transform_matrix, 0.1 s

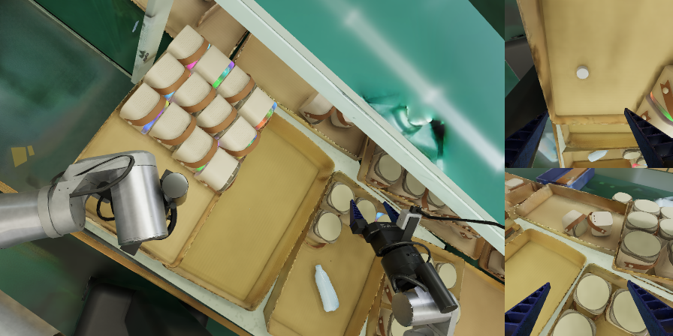R 446 -318 217, 79 21 -57, 27 -96 2, 103. L 254 195 198, 0 -18 -98, 98 -18 3, 103. Camera 211 297 1003, 24 -32 -92, 27 -88 38
right matrix: 0.545 0.268 0.795 0.446 0.164 -0.963 0.212 -0.318 0.822 0.015 -0.569 0.217; gripper: 0.103
left matrix: 0.182 0.983 0.001 0.254 0.967 -0.179 -0.184 0.195 -0.180 0.034 -0.983 0.198; gripper: 0.103

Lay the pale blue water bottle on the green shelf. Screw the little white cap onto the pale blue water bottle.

left matrix: 0.095 0.995 -0.001 0.253 0.988 -0.094 -0.124 0.200 -0.123 0.011 -0.992 0.196
